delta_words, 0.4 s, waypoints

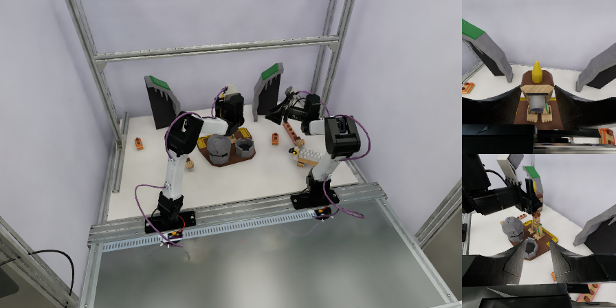R 171 763 1074, -92 -4 39, 39 -1 92, 49. L -39 767 1145, -34 2 94, 94 0 34, 72. Camera 999, 0 69 73, 100 0 0

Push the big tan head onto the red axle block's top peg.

R right 0 open 1 L left 5 up 4 near 2 tipaway 1 ccw 1 close 41
